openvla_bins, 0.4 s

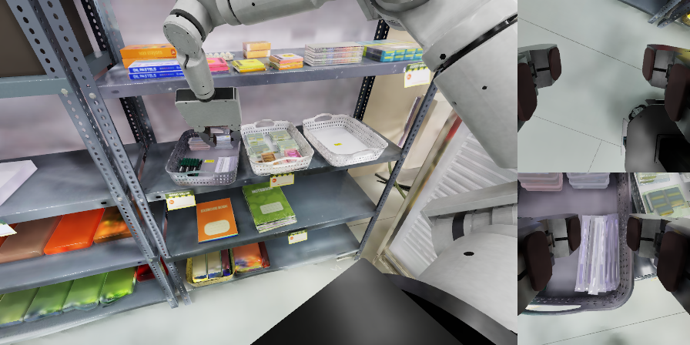R -126 -113 812, 1 27 96, 100 -1 -1, 63. L -605 439 446, -13 61 78, 83 -37 42, 102. Base. Head -33 38. Camera 545, -1 -79 -61

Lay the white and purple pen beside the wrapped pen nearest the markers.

152 125 75 134 96 107 155 128 128 128 128 128 128 255 128 128 128 128 128
